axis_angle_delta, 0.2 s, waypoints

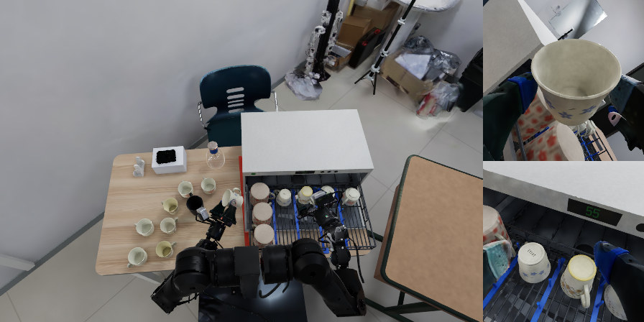R 285 -240 255, 91 31 -30, 34 -94 6, 72. L 276 52 261, 84 -49 23, -47 -44 76, 63. Camera -129 16 1263, 50 -2 -87, -7 -100 -2

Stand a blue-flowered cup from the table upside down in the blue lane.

right position: -1.0 6.6 1.9; rotation: 0.03 -0.36 0.93 20.5; gripper: 7.3
left position: -2.1 -1.2 5.0; rotation: -0.98 0.06 -0.20 14.2; gripper: 2.2
